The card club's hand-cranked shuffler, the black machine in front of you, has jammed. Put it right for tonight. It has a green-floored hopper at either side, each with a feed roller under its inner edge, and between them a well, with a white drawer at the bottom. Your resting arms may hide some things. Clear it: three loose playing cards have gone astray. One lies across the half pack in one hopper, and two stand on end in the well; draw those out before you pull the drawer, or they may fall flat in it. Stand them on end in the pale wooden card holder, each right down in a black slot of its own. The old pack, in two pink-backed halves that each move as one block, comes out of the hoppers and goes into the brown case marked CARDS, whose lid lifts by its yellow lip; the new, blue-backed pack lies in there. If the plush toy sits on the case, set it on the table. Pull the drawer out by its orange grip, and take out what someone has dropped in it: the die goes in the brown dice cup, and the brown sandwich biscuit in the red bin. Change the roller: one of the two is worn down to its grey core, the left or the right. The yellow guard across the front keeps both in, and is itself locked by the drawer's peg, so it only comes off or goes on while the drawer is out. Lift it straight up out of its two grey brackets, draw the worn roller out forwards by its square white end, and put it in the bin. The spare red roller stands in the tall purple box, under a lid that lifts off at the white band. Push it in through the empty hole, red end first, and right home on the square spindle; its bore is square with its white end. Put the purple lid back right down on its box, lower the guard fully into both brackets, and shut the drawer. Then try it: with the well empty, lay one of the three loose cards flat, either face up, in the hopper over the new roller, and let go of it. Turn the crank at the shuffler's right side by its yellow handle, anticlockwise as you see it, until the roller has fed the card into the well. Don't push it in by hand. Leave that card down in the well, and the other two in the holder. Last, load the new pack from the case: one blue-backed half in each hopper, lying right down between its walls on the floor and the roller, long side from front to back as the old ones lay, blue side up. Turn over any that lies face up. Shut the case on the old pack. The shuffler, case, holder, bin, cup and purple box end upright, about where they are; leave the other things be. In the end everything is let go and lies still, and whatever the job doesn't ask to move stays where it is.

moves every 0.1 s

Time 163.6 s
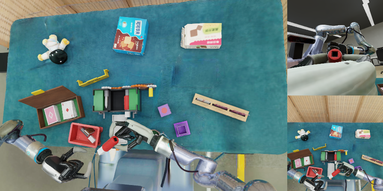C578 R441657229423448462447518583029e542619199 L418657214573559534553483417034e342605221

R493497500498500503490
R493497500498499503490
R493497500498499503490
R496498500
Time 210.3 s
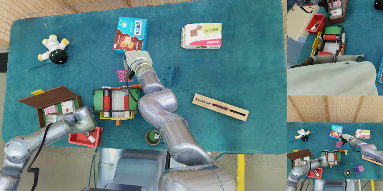C578 R446672290435567464477528593000e504579223 L360711251496584554400501491071e381624226

R480505490495498500500
R480505489496498500500
R475507486495498500500
R469509481493497500500
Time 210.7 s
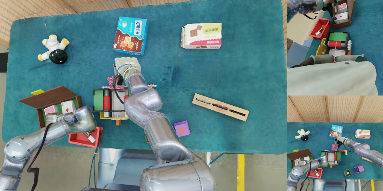C578 R436675284436564457473535590000e497579225 L360711251496584554400501491071e381624226

R480506488495498499500
R480506488496499499500
R475507486495499500500
R470509481494497500500
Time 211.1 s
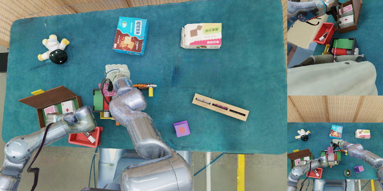C578 R426677278438560450472542586000e489580225 L360711251496584554400501491071e381624226

R481506488496498500500
R481506488496498499500
R477508487495499499500
R476508485495498500500
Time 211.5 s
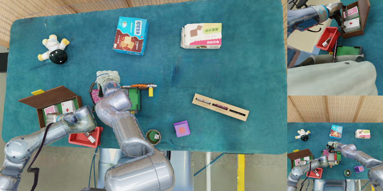C578 R417680273439557445470548583000e483582226 L360711251496584554400501491071e381624226

R483507488496499500500
R489504494
R494508497
R497512501499500500500
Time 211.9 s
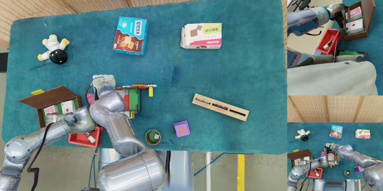C578 R412682270439555443469550581000e479584226 L360711251496584554400501491071e381624226

R498512500
R499510500
R498508500
R498508501
